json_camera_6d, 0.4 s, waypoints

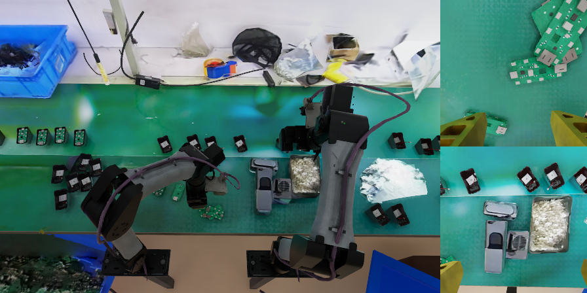R 235 -12 732, -3 9 100, 100 0 3, 94. L -78 170 899, -4 55 83, 13 83 -55, 52. Camera 918, 1 -54 -84
{"right": {"position": [0.235, -0.012, 0.732], "rotation": [0.001, -0.996, 0.091, 1.000, 0.003, 0.029], "gripper": 0.094}, "left": {"position": [-0.078, 0.170, 0.899], "rotation": [0.991, -0.089, 0.101, 0.130, 0.827, -0.546], "gripper": 0.052}}

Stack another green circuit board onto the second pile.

{"right": {"position": [0.235, -0.012, 0.732], "rotation": [0.001, -0.996, 0.091, 1.000, 0.003, 0.029], "gripper": 0.094}, "left": {"position": [-0.018, 0.191, 0.886], "rotation": [0.910, 0.362, -0.203, -0.414, 0.763, -0.497], "gripper": 0.052}}
